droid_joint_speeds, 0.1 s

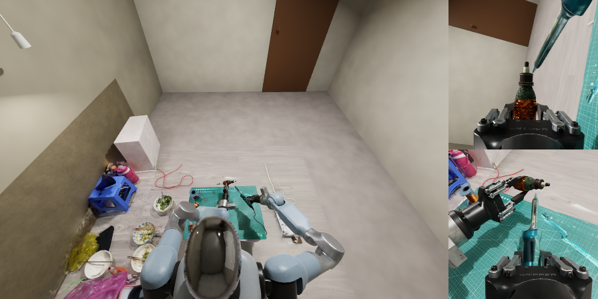R joints -25 37 -26 86 61 -33 -17, 533 -164 138, 39 57 -72, 60 -75 -28, 29. L joints 0 -87 96 -53 -48 25 -59, 676 -26 122, 98 -12 -18, -20 -18 -96, 37. Camera -53 -36 1360, 67 3 -75, 2 -100 -2

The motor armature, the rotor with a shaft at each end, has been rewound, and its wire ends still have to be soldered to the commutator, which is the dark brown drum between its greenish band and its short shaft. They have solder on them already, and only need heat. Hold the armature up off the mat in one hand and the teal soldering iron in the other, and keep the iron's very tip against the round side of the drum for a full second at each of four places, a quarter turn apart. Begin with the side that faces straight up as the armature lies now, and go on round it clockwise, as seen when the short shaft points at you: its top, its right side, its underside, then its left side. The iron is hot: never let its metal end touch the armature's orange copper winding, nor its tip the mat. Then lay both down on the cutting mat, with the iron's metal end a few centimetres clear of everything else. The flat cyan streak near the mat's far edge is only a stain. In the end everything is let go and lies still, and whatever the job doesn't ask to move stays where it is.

[0.00, 0.01, -0.01, -0.01, 0.00, -0.02, 0.00, 1.00, 0.01, 0.00, 0.00, 0.00, 0.00, 0.00, -0.01, 1.00]
